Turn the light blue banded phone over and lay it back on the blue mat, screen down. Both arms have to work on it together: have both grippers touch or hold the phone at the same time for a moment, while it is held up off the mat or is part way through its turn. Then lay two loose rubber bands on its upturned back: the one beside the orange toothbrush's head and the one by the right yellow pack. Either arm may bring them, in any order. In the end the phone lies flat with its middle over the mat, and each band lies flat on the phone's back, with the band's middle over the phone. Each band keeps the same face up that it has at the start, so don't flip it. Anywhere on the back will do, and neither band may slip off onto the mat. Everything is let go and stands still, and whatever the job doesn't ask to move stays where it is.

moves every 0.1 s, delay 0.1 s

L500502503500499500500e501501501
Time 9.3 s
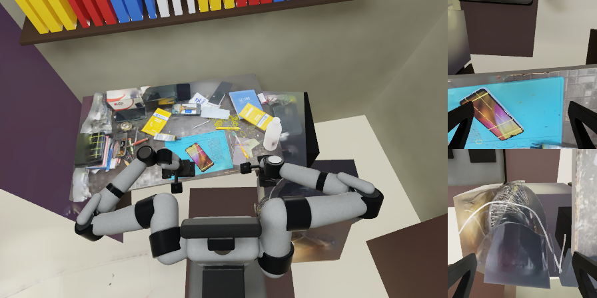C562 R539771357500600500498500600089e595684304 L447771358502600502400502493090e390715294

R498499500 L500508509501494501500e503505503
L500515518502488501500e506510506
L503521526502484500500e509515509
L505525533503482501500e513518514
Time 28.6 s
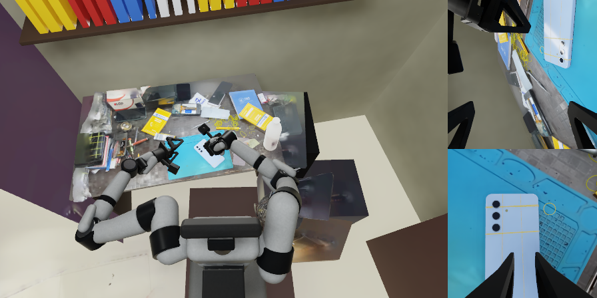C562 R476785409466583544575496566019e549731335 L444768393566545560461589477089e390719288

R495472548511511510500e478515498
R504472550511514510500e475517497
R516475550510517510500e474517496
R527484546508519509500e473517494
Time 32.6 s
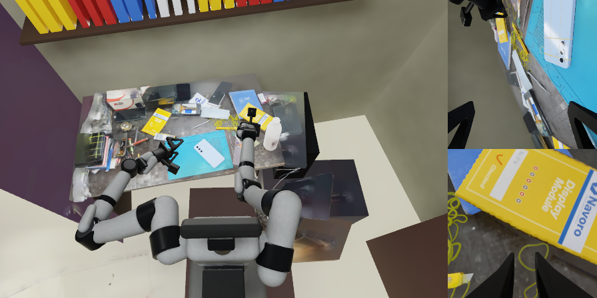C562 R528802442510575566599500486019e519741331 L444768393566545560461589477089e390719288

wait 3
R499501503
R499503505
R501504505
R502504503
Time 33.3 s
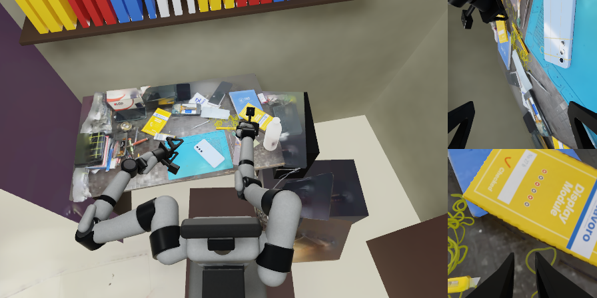C562 R526802443508574566599500487019e519739332 L444768393566545560461589477089e390719288

R502504502
R505504501
R506503500
R506503500
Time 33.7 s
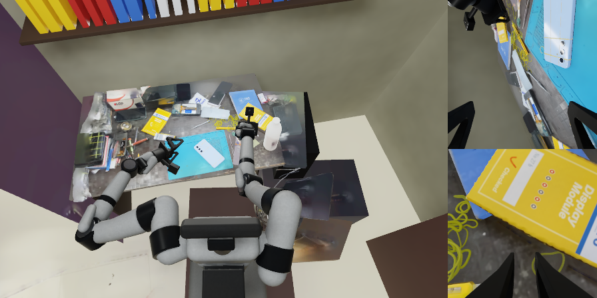C562 R525803444508574567599501488019e520737334 L444768393566545560461589477089e390719288

R505503499499501499480
R505502498499501499480
R505503498499501499493
R504503498
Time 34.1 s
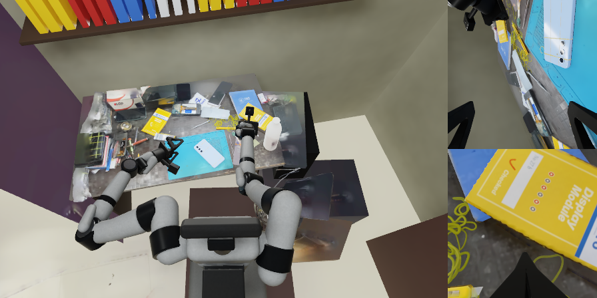C562 R526803445508574567599500488000e521736335 L444768393566545560461589477089e390719288

R504502498
R504501498
R499498495
R495496492
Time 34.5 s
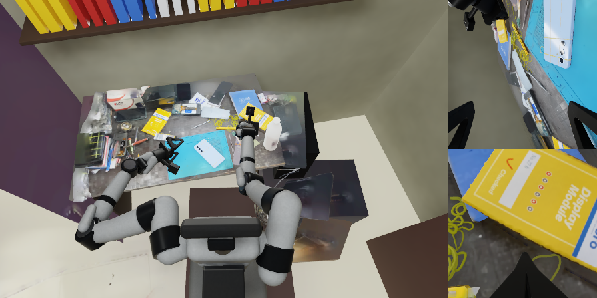C562 R528802444510574567599499486000e519738333 L444768393566545560461589477089e390719288

R489494488
R485489487
R486481490
R486477492
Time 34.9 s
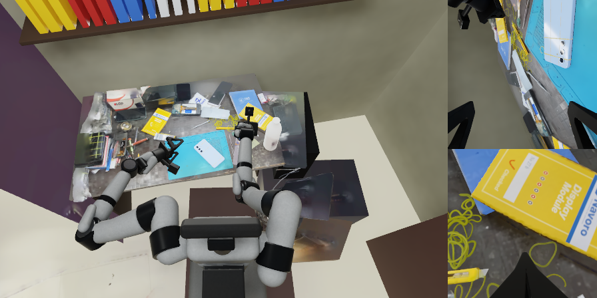C562 R523796440509574566599499487000e516743328 L444768393566545560461589477089e390719288

R491487495
R497496498
R499503498
R499503498
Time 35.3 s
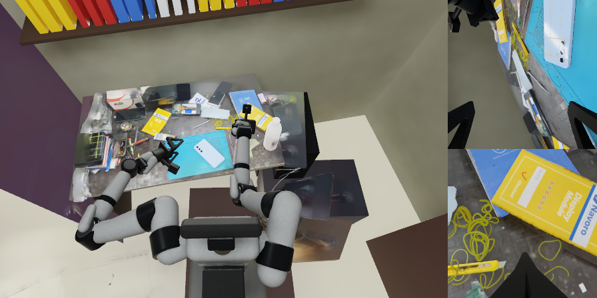C562 R522793440509574567599500487000e514744327 L444768393566545560461589477089e390719288

R499502498
R499502498
R499502498
hold
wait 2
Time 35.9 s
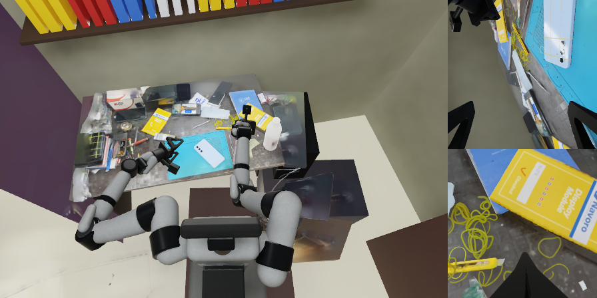C562 R522793439509574566599500487000e515744327 L444768393566545560461589477089e390719288

hold
R504504499500500500521
R508509498500500500521
R511512499500500501516
R513513499
R510511501
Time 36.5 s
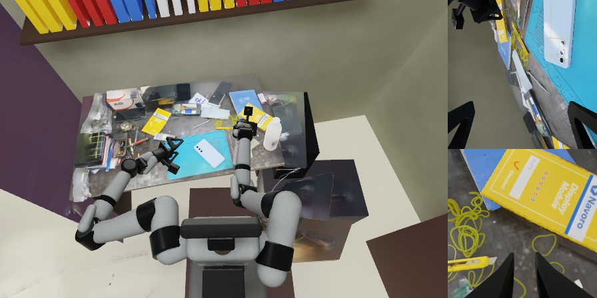C562 R526798438510575565599499486020e515745327 L444768393566545560461589477089e390719288

R504505503
R502503506
R501501509
R500499509
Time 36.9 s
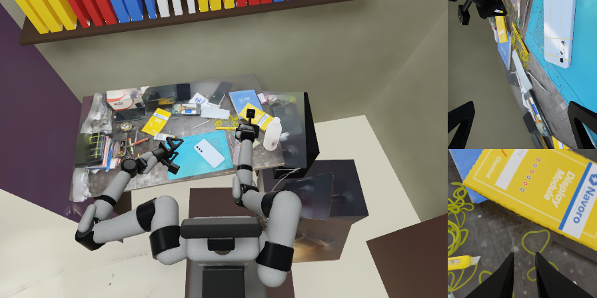C562 R527801439510576565599499486020e517744327 L444768393566545560461589477089e390719288

R500498508
R501499507
R501500507
R501500508
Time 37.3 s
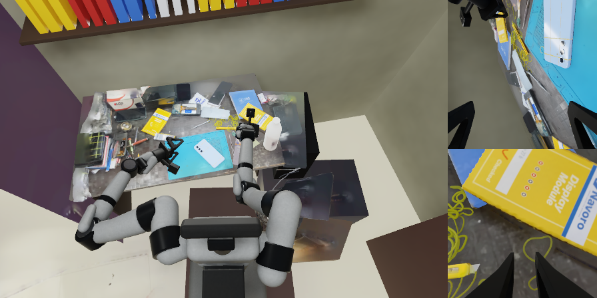C562 R527802440509576565599499486020e518742329 L444768393566545560461589477089e390719288

R501498507
R502496506
R502496504
R502498503
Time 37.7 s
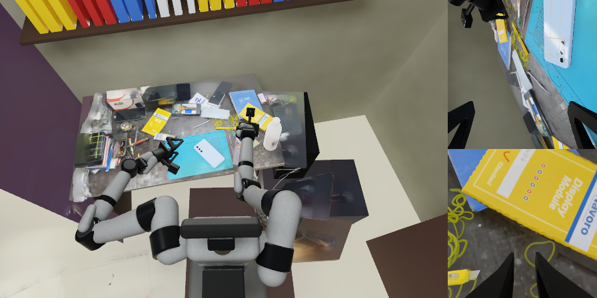C562 R527802441509575565599500487020e518741331 L444768393566545560461589477089e390719288

R501498502
R501498503
R501498502
R501498502
hold
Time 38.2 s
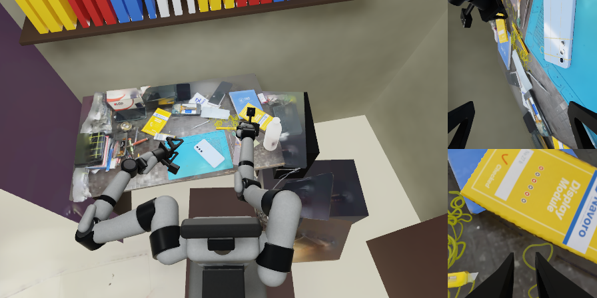C562 R527802442509575565599500487020e519741331 L444768393566545560461589477089e390719288

hold
hold
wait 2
R500502502
R500504505
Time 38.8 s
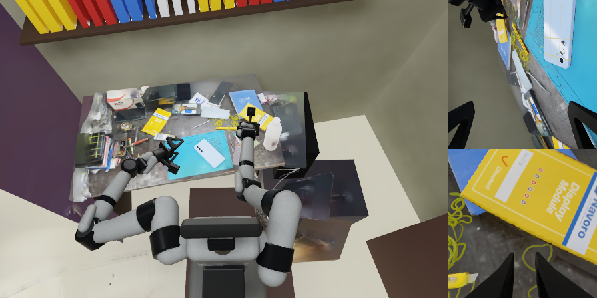C562 R527802442509575566599500487020e519740332 L444768393566545560461589477089e390719288

R501505504
R502503504
R501503503
R501503501
